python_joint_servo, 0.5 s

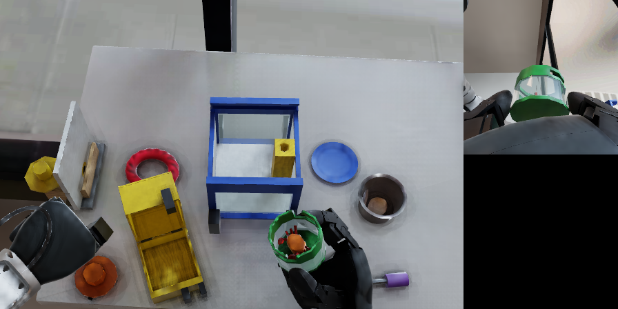R joints 0 -36 57 -1 75 -46 0, 230 -70 159, 16 62 77, 99 -15 -8, 57, tips -19 51 130, -21 118 124, -50 42 51. L joints -24 87 -65 -15 51 9 26, 257 226 67, 43 25 -87, 50 -87 -1, 43, tips -3 49 122, 0 103 125, 41 35 57. Camera 6 4 773, 49 1 -87, 1 -100 -1
right.servo_j([-0.001, -0.620, 1.001, -0.014, 1.311, -0.809, -0.003])
right.gripper.move(0.057)
right.move_thumb(-0.019, 0.051, 0.130)
right.move_index(-0.021, 0.118, 0.124)
right.move_middle(-0.050, 0.042, 0.051)
left.servo_j([-0.411, 1.519, -1.141, -0.268, 0.888, 0.164, 0.454])
left.gripper.move(0.043)
left.move_thumb(-0.003, 0.049, 0.122)
left.move_index(0.000, 0.103, 0.125)
left.move_middle(0.041, 0.035, 0.057)

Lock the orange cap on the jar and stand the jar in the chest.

right.servo_j([-0.106, -0.980, 1.007, -0.274, 1.268, -0.532, -0.246])
right.gripper.move(0.040)
left.servo_j([-0.298, 1.391, -1.216, -0.362, 1.051, 0.394, 0.376])
left.gripper.move(0.049)
left.move_thumb(-0.004, 0.049, 0.122)
